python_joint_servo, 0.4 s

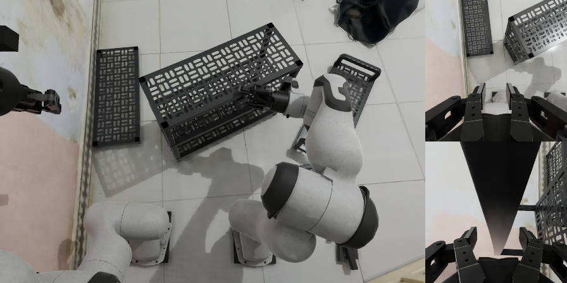R joints -13 -11 -13 -146 79 81 -93, 422 -140 390, 20 98 2, 3 2 -100, 58. L joints -3 -45 7 -86 5 57 -40, 180 278 747, 28 0 -96, 1 -100 0, 30. Camera -50 -39 1190, 35 0 -94, 1 -100 1
right.servo_j([-0.228, -0.185, -0.233, -2.555, 1.372, 1.409, -1.625])
right.gripper.move(0.058)
left.servo_j([-0.057, -0.788, 0.114, -1.500, 0.084, 1.002, -0.700])
left.gripper.move(0.030)

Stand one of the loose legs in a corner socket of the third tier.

right.servo_j([-0.229, -0.196, -0.233, -2.556, 1.372, 1.408, -1.614])
right.gripper.move(0.060)
